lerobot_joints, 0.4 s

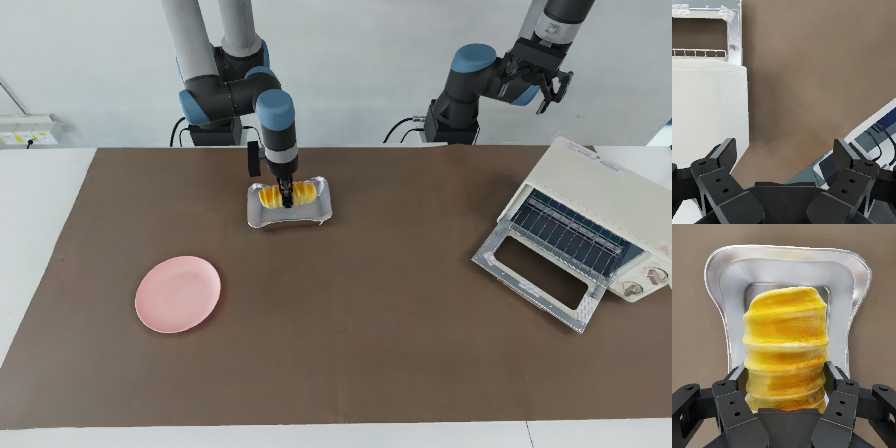R joints -162 -80 122 -133 -90 101, 399 -139 80, 1 0 -100, -99 -13 -1, 61. L joints -205 -118 115 -90 -90 17, 335 407 325, 4 -2 -100, -66 -75 -1, 85. Camera 1043 -41 890, -56 3 -83, 3 100 2
{"right_j1.pos": -161.9, "right_j2.pos": -79.9, "right_j3.pos": 122.5, "right_j4.pos": -132.8, "right_j5.pos": -90.2, "right_j6.pos": 100.9, "right_grip.pos": 72, "left_j1.pos": -204.8, "left_j2.pos": -117.6, "left_j3.pos": 115.0, "left_j4.pos": -90.0, "left_j5.pos": -89.7, "left_j6.pos": 16.6, "left_grip.pos": 100}

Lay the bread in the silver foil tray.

{"right_j1.pos": -161.7, "right_j2.pos": -73.9, "right_j3.pos": 124.8, "right_j4.pos": -140.8, "right_j5.pos": -90.1, "right_j6.pos": 101.2, "right_grip.pos": 31, "left_j1.pos": -209.7, "left_j2.pos": -115.1, "left_j3.pos": 114.7, "left_j4.pos": -90.1, "left_j5.pos": -88.2, "left_j6.pos": 4.9, "left_grip.pos": 53}
